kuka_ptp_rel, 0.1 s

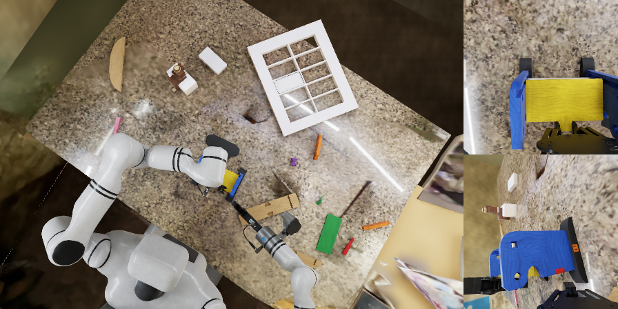R joints -3 78 -109 -107 -71 -52 196, 260 -91 57, 24 83 -50, -13 -49 -86, 3. L joints -95 -95 123 64 85 103 106, 272 2 101, -17 -1 -98, 5 -100 0, 22. Camera 292 -54 1163, 10 5 -99, 48 -88 1

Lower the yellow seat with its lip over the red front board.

R: GRIP(3.9)
L: PTP_REL {A1 0.23, A2 0.15, A3 -0.04, A4 0.44, A5 -0.01, A6 0.02, A7 -0.17}
L: GRIP(0.0)
